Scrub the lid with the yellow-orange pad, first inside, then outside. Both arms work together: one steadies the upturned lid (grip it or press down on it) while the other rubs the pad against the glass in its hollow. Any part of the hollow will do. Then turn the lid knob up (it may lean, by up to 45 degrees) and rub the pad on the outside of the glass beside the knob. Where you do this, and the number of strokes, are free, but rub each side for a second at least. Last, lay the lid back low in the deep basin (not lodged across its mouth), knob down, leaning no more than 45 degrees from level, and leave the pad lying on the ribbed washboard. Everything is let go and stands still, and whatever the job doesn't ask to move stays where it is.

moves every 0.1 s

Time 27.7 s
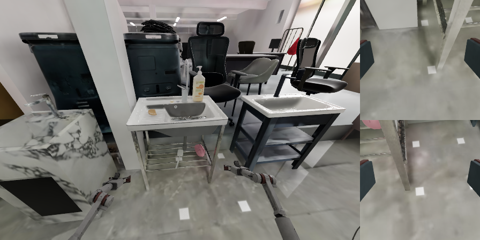C532 R591697405497567574600503501079e600654258 L396704388499566575600500501079e391657240 E500532

R500493500e500493500 L500493500e500493500 B500500499
R499484501e499486501 L503486500e500486500
R499481501e499483501 L502483500e500483500
R499482501e500483501 L501482500e500483500
R499481501e500482501 L502482500e500483500
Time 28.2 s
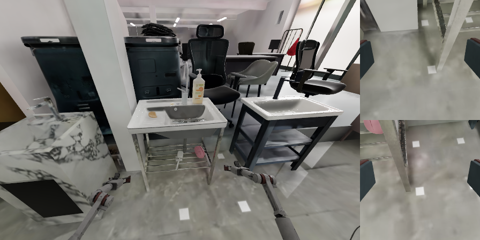C531 R595699403498567574600503500079e603657256 L400706387500566575600500500079e394659239 E500532

R498481501e499482501 L502483500e500482500
R499482501e499482501 L502483499e500482499
R499481501e500483501 L502482499e500483500
R499481501e500483501 L502482500e500483500
R499482501e499482500 L502482501e500482500
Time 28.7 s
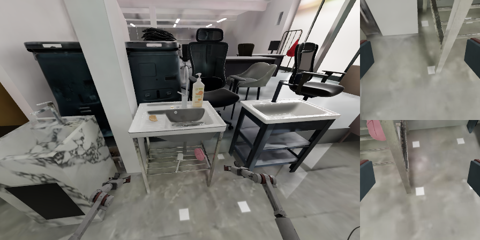C531 R599694405498567574600503501079e608652257 L404701388499566575600500501079e399654240 E500532

R499482501e499482500 L501483500e500482500
R499481500e500483500 L501483500e500483500
R499481501e500483500 L502483500e500483500
R499482501e499482501 L502482500e500482500
R499482501e500482500 L502482500e500482499
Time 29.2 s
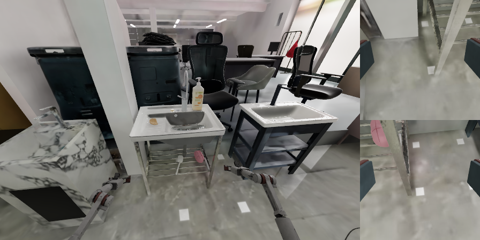C532 R594698403497567574600503501079e603656256 L399706385499566575600500501079e394658237 E500532

R499481501e500483500 L502483499e500483499
R499481500e499483500 L502483499e500483499
R499482500e499483500 L501482500e500483500
R499482501e500482501 L501482500e500482500
R499481501e500482501 L501483500e500482500
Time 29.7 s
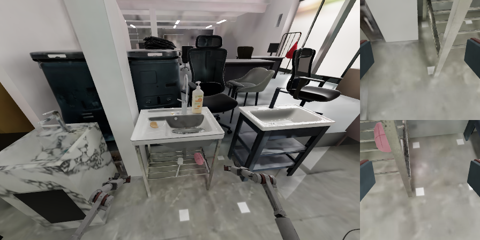C531 R595696404498567574600503501079e603654257 L399704388499566575600500501079e394656240 E500532

R499481501e499483501 L501483500e500483500
R499482501e499483501 L501482500e500483500
R498482501e500482500 L501482500e500482500
R499481500e500482500 L501483500e500482500
R499481501e499483500 L501483500e500483500
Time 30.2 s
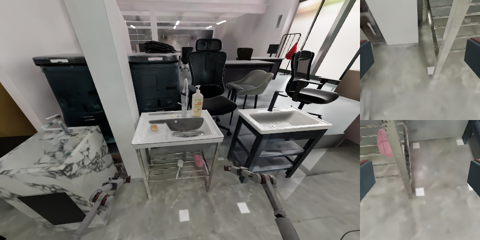C532 R591696402497567574600503501079e600653255 L395703386499566575600500501079e391656237 E500532

R499482501e499483501 L501482500e500483500
R499481501e500482500 L501482500e500483500
R499481501e500482501 L501483500e500482500
R499481501e499482500 L501483500e500482500
R499482500e499483500 L501482500e500483500
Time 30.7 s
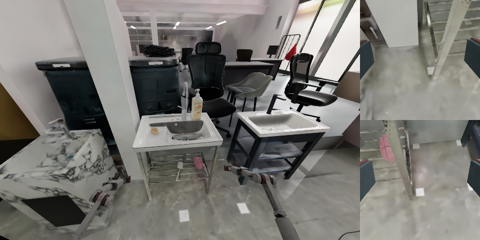C532 R596700402498567574600503500079e603658255 L400708387500566575600500500079e394660238 E500532

R499482500e499483500 L500482500e500483500
R499481501e500482501 L501483500e500483500
R499481501e500482501 L501483500e500482500
R498482501e499482501 L501482499e500483500
R499482501e499483501 L501482499e500483500
